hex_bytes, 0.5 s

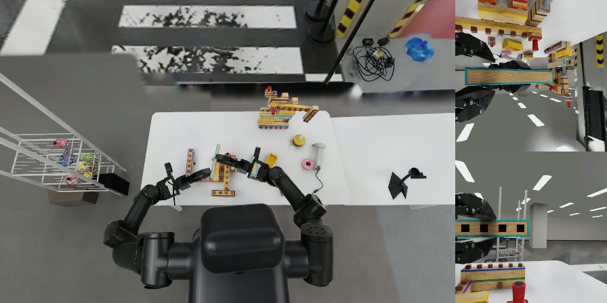R -60 1150 419, -94 -3 35, -2 100 3, 31. L -105 1152 341, 91 1 42, 2 -100 -3, 48. Camera 1337, -1 93 37, 100 1 0

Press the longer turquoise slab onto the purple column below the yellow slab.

800800800800800800FFF7FB7FE8A3800800800883
